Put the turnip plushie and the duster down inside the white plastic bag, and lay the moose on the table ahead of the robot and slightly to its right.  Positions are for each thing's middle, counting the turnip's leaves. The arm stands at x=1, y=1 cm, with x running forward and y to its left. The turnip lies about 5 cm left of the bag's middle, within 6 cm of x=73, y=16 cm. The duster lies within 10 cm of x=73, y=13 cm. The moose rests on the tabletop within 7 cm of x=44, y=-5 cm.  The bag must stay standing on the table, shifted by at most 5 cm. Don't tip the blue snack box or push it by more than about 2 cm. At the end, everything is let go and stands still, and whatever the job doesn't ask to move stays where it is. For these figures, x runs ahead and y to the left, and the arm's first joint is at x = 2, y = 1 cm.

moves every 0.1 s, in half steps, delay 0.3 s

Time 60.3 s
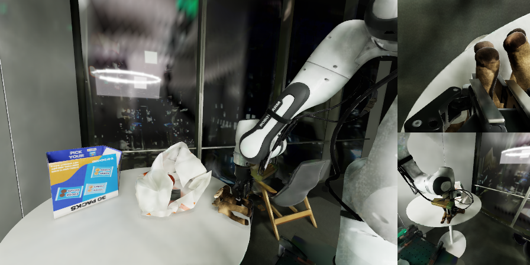C508 R549595406500600503426502433025e600454332

R497518535
R496512533
R495508531
R493504532
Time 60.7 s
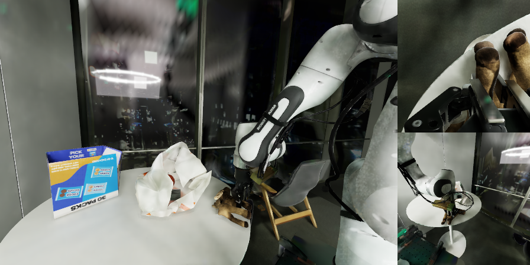C508 R549599407500600503426502433025e597454334

R493502532
R493502532
R494502529
R495502527
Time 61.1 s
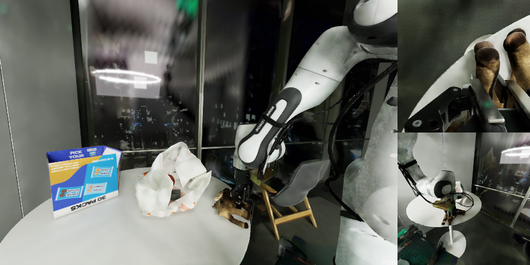C508 R549599407500600503426502433025e596454335

R498504519
R498504510
hold
hold
